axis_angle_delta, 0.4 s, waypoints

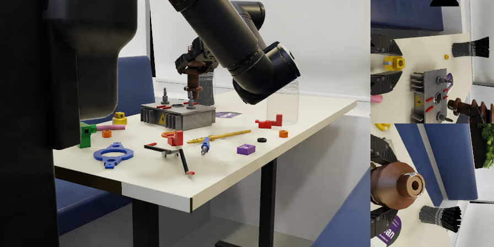R 520 40 174, 52 69 -50, 79 -61 -1, 76. L 351 242 57, 84 -24 -49, -28 -96 0, 32. Camera -680 -699 297, 83 53 -21, 54 -84 0

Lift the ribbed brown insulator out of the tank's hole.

right position: 6.0 -8.9 -1.3; rotation: 0.02 -0.39 -0.92 1.1; gripper: 6.4
left position: 0.0 0.0 -0.1; rotation: 0.26 0.96 0.07 0.5; gripper: 3.2
